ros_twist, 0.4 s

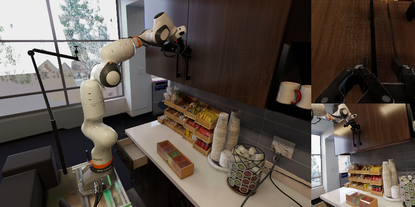R 663 76 821, 70 5 -71, -8 100 -2, 49. Camera -129 -869 929, 46 81 -36, 87 -50 0

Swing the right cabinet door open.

twist: {linear: {x: 0.000, y: -0.001, z: 0.000}, angular: {x: 0.00, y: 0.00, z: 0.00}}
gripper: {position: 0.048}
